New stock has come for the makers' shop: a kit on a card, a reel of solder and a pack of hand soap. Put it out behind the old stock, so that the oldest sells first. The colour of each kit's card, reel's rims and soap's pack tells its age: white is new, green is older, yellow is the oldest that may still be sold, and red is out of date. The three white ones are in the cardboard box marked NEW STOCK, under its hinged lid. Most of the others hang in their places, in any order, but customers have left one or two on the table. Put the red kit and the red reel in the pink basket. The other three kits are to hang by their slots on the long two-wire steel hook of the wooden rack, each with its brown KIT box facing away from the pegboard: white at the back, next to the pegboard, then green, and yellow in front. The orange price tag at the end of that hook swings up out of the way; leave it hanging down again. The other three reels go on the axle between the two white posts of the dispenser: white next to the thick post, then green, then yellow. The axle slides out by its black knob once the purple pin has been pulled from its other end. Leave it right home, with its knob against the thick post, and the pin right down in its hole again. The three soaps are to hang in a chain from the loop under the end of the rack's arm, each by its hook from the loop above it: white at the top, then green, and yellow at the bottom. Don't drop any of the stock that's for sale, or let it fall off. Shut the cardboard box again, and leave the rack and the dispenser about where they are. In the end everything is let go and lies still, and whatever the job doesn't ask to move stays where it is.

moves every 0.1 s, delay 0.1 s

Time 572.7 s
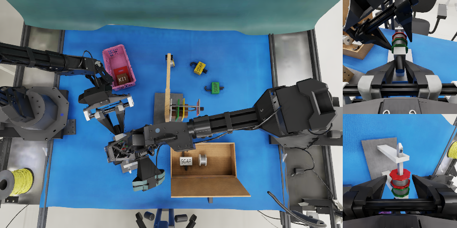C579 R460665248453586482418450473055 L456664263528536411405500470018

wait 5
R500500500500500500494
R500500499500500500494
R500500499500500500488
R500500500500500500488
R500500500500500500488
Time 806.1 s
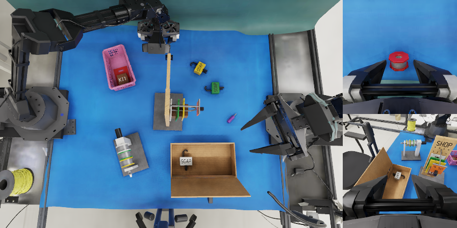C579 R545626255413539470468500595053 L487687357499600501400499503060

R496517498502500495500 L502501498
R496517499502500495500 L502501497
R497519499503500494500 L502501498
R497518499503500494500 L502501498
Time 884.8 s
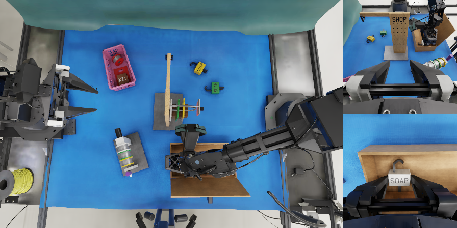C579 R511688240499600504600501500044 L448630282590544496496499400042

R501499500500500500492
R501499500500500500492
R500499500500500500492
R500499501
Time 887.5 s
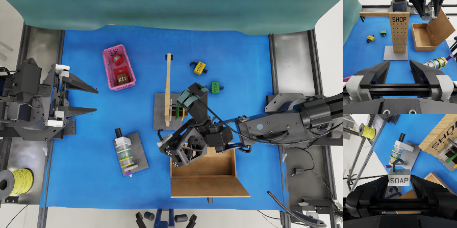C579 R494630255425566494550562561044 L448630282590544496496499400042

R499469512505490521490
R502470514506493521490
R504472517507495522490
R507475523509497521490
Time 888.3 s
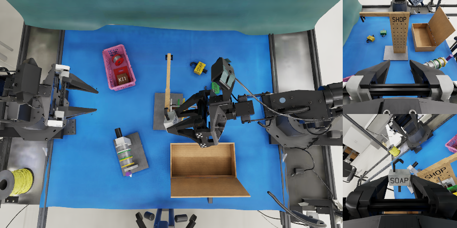C579 R498617269404528495514560579044 L448630282590544496496499400042

R513495543517504516490
R508496529512503511490
R508500528512501509490
R509505530514500508490
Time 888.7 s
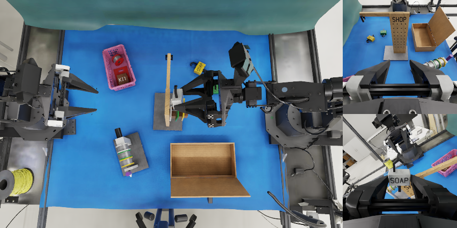C579 R502617280401515501508548587044 L448630282590544496496499400042

R508504528512501507490
R509511528513500505490
R509517527515498503490
R508517526513498502490
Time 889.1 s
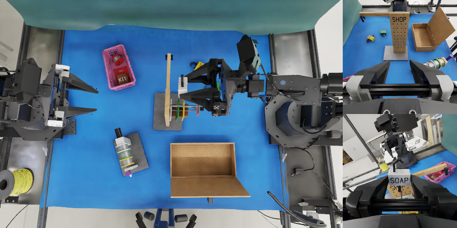C579 R505621290400507502505533594044 L448630282590544496496499400042

R508522526513497500490
R509528523514495499490
R508526520512496499490
R506528522513496500490
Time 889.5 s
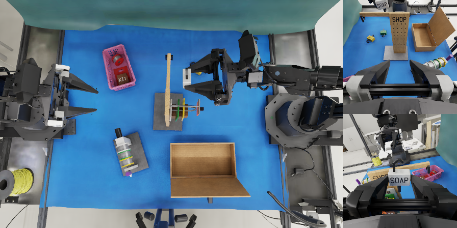C579 R509628298400508499501517598044 L448630282590544496496499400042

R503531521515494500490
R502524516510496500490
R498519516511498503490
R494517514514499505490
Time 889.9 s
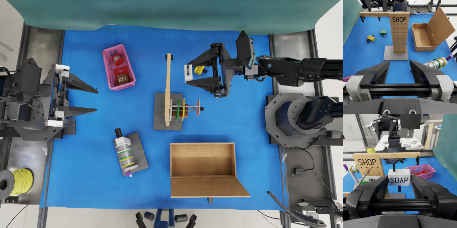C579 R509637303400508494494501600044 L448630282590544496496499400042

R494513512510500504490
R492508514510502505490
R490504514511503506490
R489503515511503506490
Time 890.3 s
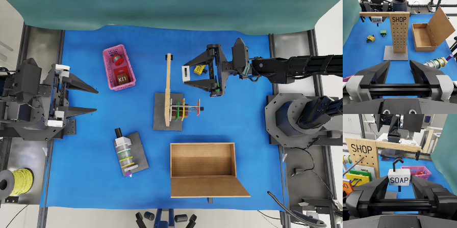C579 R508643306400505495494485599044 L448630282590544496496499400042

R491500512507503505490
R492499510505503504490
R491499510506503504490
R491499510507503504490
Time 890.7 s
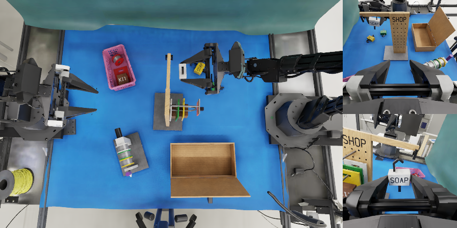C579 R506644309400502497497476597044 L448630282590544496496499400042

R491500508507503505490
R491499507507503505490
R492499506505503504490
R494497504502502503490
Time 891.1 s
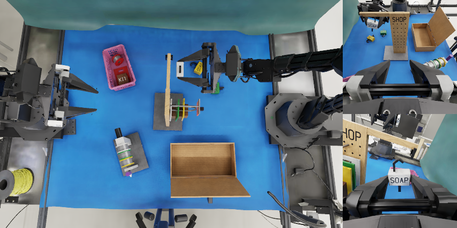C579 R504646311400500500500468595044 L448630282590544496496499400042

R496496504
R496495503
R497496503
R497495503
R497495503
R497496503
R497496503
R497496503
R497496502
R497496503
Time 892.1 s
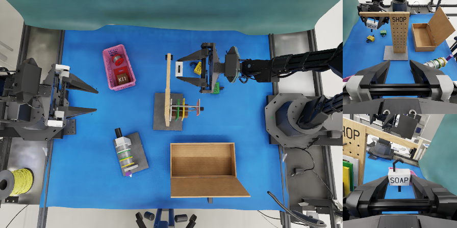C579 R503645311400499501501467595044 L448630282590544496496499400042

R498497502
R498498501
R498498501
R499498500
R499498501
R499498501
R499498500
hold
R499498500
R499498500
R499498501
R499498500
R499498500
R499498501
R493497501
R486495502501500500490
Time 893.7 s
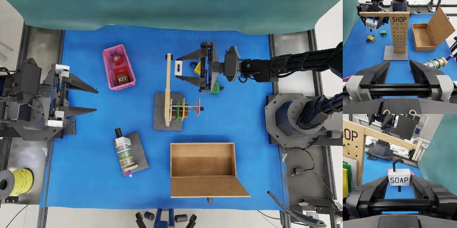C579 R502645312400497501502467594044 L448630282590544496496499400042

R488496501
R489497501
R489497502500501500490
R489497502
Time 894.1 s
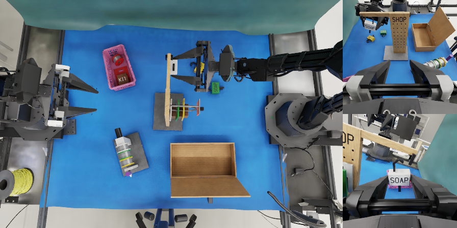C579 R498644312400498501502466594044 L448630282590544496496499400042

R491494503
R494491505501501500490
R497491505
R499492503
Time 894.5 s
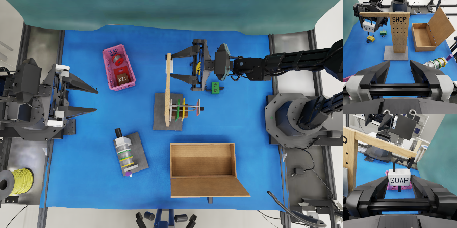C579 R496643313400499502502465594044 L448630282590544496496499400042

R500494501
R500495500499500501490
R500495501
R500494501
R500495501
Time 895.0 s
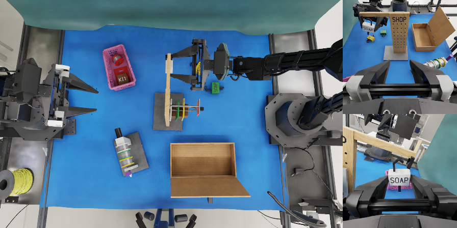C579 R496643313400499502502466594044 L448630282590544496496499400042

R500494501
R500495501
R500494501
R500494501
R500494501
R500494501
R500494501
R500494501
R500494501
R500494501
R500494500
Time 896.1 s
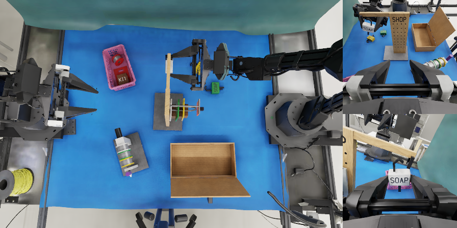C579 R496643313400499502502466594044 L448630282590544496496499400042

R500495501
R500497500
R500496501
R500496501
R500497501
R500497501
R500496501
R500497500
R500497501
R500497501
R500497501
R500495501
R500493501
R500494500
R500496501
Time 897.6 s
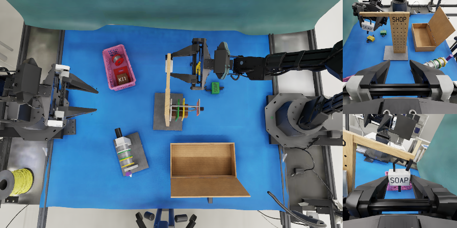C579 R496642313400499502502466594044 L448630282590544496496499400042

R500500500501500499490
R500501500
hold
hold
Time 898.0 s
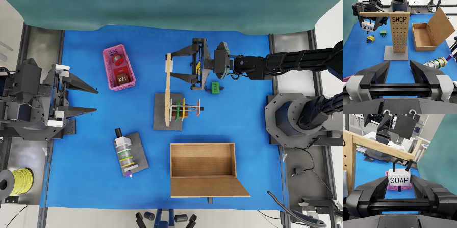C579 R496642313400500502502466594044 L448630282590544496496499400042

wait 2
R500499505
R500498509
R501498513
R501500515
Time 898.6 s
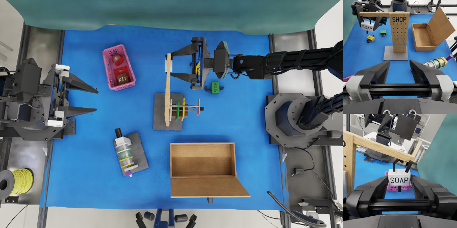C579 R496641314400500501501464593044 L448630282590544496496499400042

R501502515
R501502517
R501502514
R501502510
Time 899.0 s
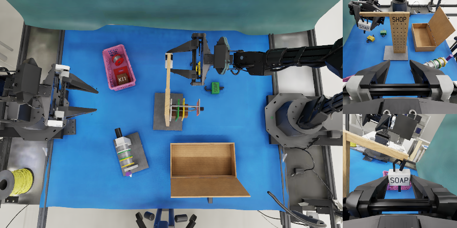C579 R496641317400500501501464593044 L448630282590544496496499400042

R501505504491501499490
R501508501486501499490
R501508500487501499490
R501509497486501499490
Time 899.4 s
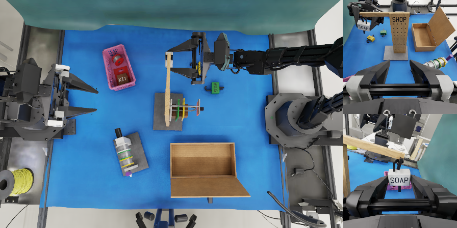C579 R496641317400500501501474596044 L448630282590544496496499400042

R502510495483501499490
R502510494480501499490
R502511493479500499490
R502511495486500499490
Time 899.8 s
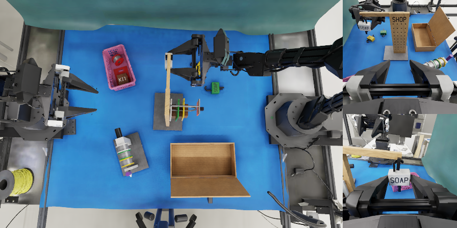C579 R495642315400499501501494600044 L448630282590544496496499400042

R503510497493500499490
R502510498497500498490
R501510498498500498490
R501510498
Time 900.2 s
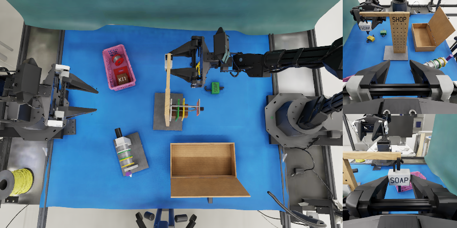C579 R495642314400499501501498600044 L448630282590544496496499400042

R502509499
R502510500498500498490
R502510499
R502509499
R502509500
R502509500
R502508500
R502509500
R502508500
R502509500
R502508500
R502507499
R502507499
R502507499
R502507499
R502507500
R502507500
R502507500
R502507500
R502507500
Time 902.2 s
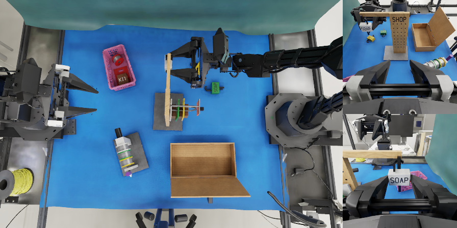C579 R495643314400499501501499600044 L448630282590544496496499400042

R502505500
R501504500
R501502500
hold
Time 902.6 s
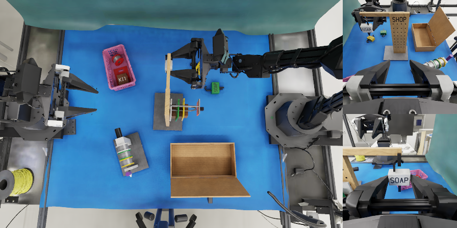C579 R496644314400500501501500600044 L448630282590544496496499400042

hold
R501501500500501499518
R500501499500500499518
R500501500500500500513
hold
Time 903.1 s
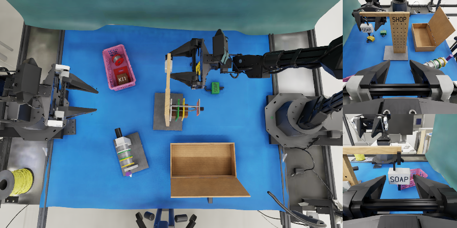C579 R496644314400501501501500600060 L448630282590544496496499400042

hold
hold
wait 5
R511500500501500499500
R522501500
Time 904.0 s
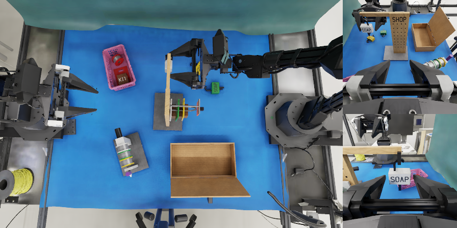C579 R496645314400501501501501600060 L448630282590544496496499400042

R524508500502503493500
R521514499504505489500
R514521498504506484500
R509525496504506482500
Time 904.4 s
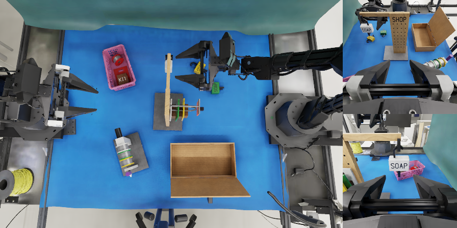C579 R504650314401513506506498600060 L448630282590544496496499400042

R506526496504506481500
R504526496503506481500
R503525497503506481500
R501524496503505481500
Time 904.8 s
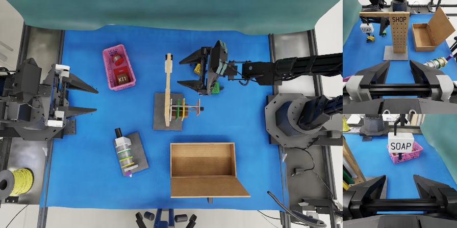C579 R506661313408536515512492599060 L448630282590544496496499400042

R500522496502505482500
R500519496502505482500
R502517497502504482500
R505516497502503482500
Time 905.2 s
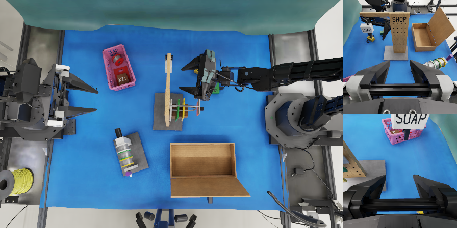C579 R508671312420557521515486598060 L448630282590544496496499400042

R509514499502503482500
R512512500502502481500
R515508500501502481500
R518504501500501480500
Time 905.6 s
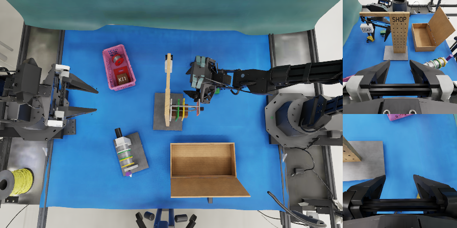C579 R514678311438575524514481597060 L448630282590544496496499400042

R521500502499501481500
R521497501498501482500
R521495499496500482500
R521494499494499482500
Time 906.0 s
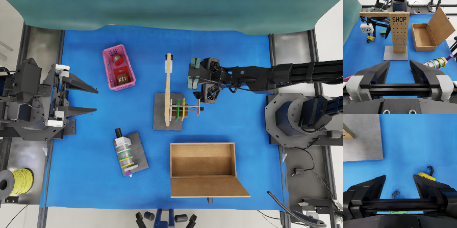C579 R523681311459589522509480598060 L448630282590544496496499400042

R522492499493499483500
R523492499492500484500
R522491499493500485500
R519491500493500487500
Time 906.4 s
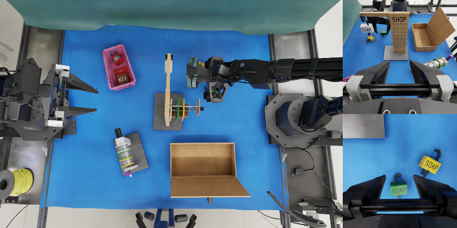C579 R533681309480597512504489599060 L448630282590544496496499400042

R515491502495500490500
R512492502496500492500
R509493502496499494500
R507493503497499495500
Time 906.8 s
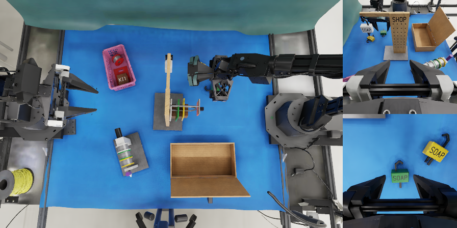C579 R538680309492600505503495600060 L448630282590544496496499400042

R505493503498500496500
R505494503498500496500
R506495503497499496500
R505495503498499496500
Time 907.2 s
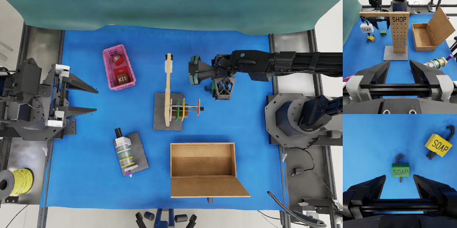C579 R541679309498600502502498600060 L448630282590544496496499400042

R502496503
R499496503
R497497504
R498497503
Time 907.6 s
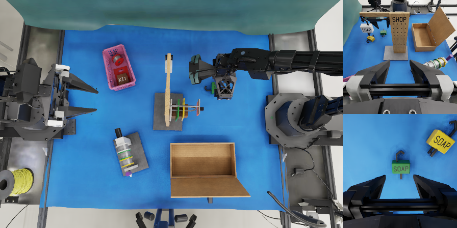C579 R542679308500600500502500600060 L448630282590544496496499400042

R498497503
R498497503
R498497503
R498497503
R498498503
R498499502
R499499502
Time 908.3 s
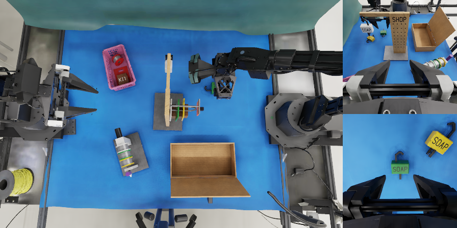C579 R542678309500600501502499600060 L448630282590544496496499400042

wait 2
R501507501499501500506
R502514501499501501506
R501519500
R503520498
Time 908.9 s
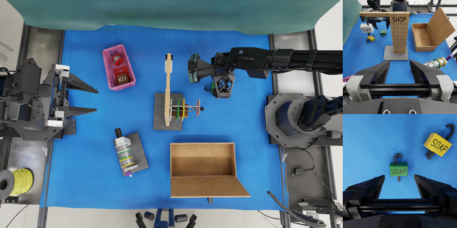C579 R541681310498600501502499600065 L448630282590544496496499400042

R504514497
R505513497
R505513497499500500500
R505513496
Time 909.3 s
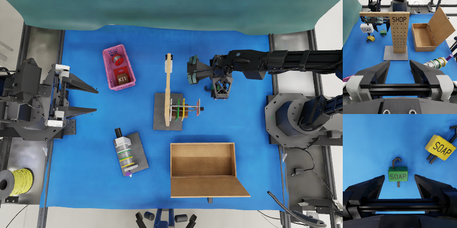C579 R540685310498600501502499600065 L448630282590544496496499400042

R505512497
R506512497
R506512497
R505509498
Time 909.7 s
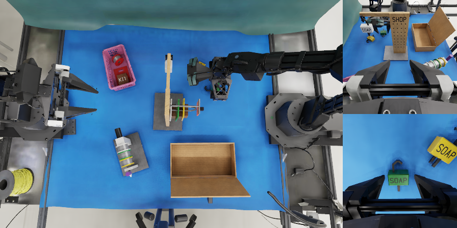C579 R540688310497600501502499600065 L448630282590544496496499400042

R506507497
R506504497
R505503497
R503503497
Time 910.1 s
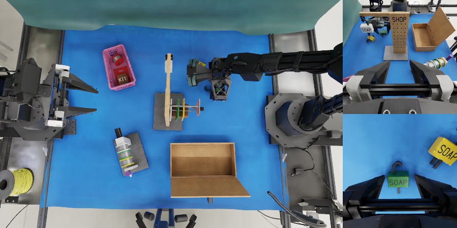C579 R540689310497600501502499600065 L448630282590544496496499400042

R503503497
R503502497
R503501498
R503501498
R503501498
R502501498
R502501497
R502501498
R503501498
R503501498
R503501498
R502501498
R503501498
R503501498
R503501498
R502501498
R502501498
R502501498
R502501498
R502502498
R502501498
R502501498
R502501499
R502501498
R502501498
R502501498500500500492
R502501498500500500492
R502501499500500500484
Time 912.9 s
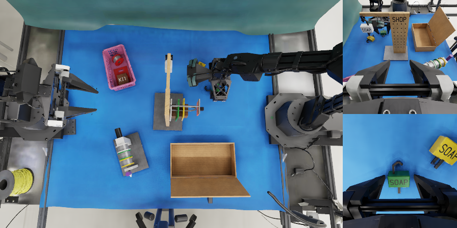C579 R541689310498600500502500600058 L448630282590544496496499400042

R501500499500500500484
R501500499500500500484
R502501498500500500484
R502501499500500500484
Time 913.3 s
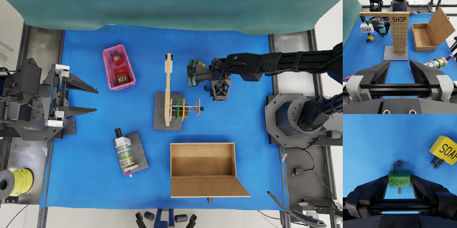C579 R541689310498600500502500600044 L448630282590544496496499400042

R502501499500500500492
R502500498500500500492
R502500498500500500492
R501501499
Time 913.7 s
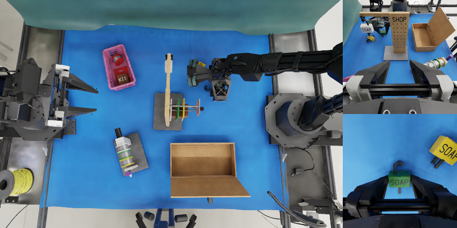C579 R541689310497600500502500600044 L448630282590544496496499400042

hold
R502501498
R502500498
R502501498
R502501499
R502500499
R502500499
R502501498
R501501499
R502500498
R502500498
R502500498
R502501499
R502501499
R502501499
R498489500501500502490
R494477501503499504490
R486475504506499510490
R478478505509499514490
R471484506510498517490
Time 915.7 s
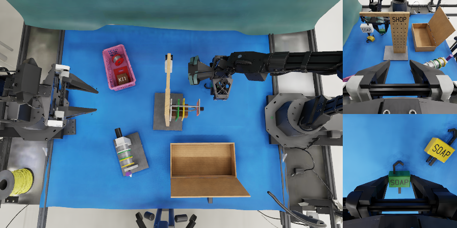C579 R537684311489599506503494600044 L448630282590544496496499400042

R470487505511497518490
R468489506511498519490
R467490506510498519490
R467492505510497519490
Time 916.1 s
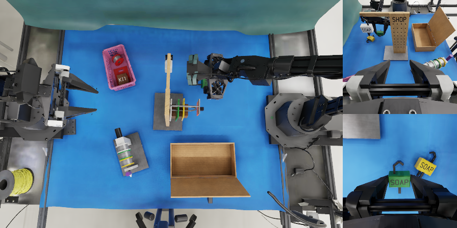C579 R527681313468593517503483598044 L448630282590544496496499400042

R467493505509497520490
R467495505508497520490
R469497505507497519490
R471497505507496520490
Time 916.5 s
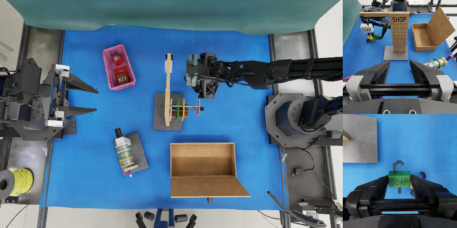C579 R516678316447581525505474596044 L448630282590544496496499400042

R473497504507496521490
R476496503505495522490
R480495503504494522490
R486494500503492522490
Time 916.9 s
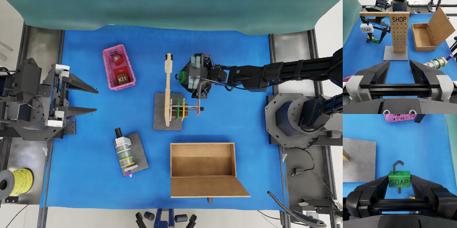C579 R507677317427563526507469595044 L448630282590544496496499400042

R490492498503492522490
R494491492502492522490
R496488489501492522490
R497485488501491521490
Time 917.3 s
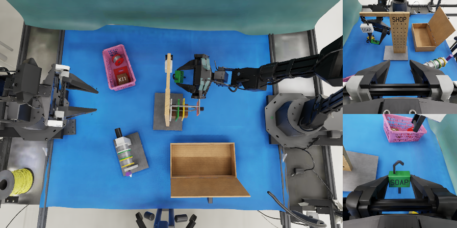C579 R504674315411541520506467594044 L448630282590544496496499400042

R498482489500491521490
R499480492500491521490
R499478494500491521490
R500476496500491521490
